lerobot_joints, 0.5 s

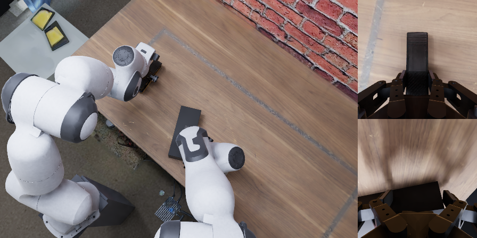R joints 22 22 10 -136 62 156 9, 410 49 28, -8 44 -89, -99 -17 0, 85. L joints 16 21 -2 -139 -7 175 -33, 537 389 54, 27 5 -96, 15 -99 0, 35. Camera 184 -79 1325, 22 19 -96, 65 -76 0
{"right_j1.pos": 21.9, "right_j2.pos": 22.0, "right_j3.pos": 10.2, "right_j4.pos": -136.0, "right_j5.pos": 61.7, "right_j6.pos": 155.9, "right_j7.pos": 8.9, "right_grip.pos": 100, "left_j1.pos": 16.2, "left_j2.pos": 20.8, "left_j3.pos": -2.1, "left_j4.pos": -138.6, "left_j5.pos": -6.5, "left_j6.pos": 175.0, "left_j7.pos": -33.2, "left_grip.pos": 41}

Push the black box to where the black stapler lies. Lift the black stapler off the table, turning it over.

{"right_j1.pos": 28.4, "right_j2.pos": 28.3, "right_j3.pos": 9.0, "right_j4.pos": -126.8, "right_j5.pos": 54.1, "right_j6.pos": 157.8, "right_j7.pos": 21.9, "right_grip.pos": 100, "left_j1.pos": 17.1, "left_j2.pos": 11.4, "left_j3.pos": -1.9, "left_j4.pos": -135.2, "left_j5.pos": -8.5, "left_j6.pos": 156.8, "left_j7.pos": -34.7, "left_grip.pos": 0}
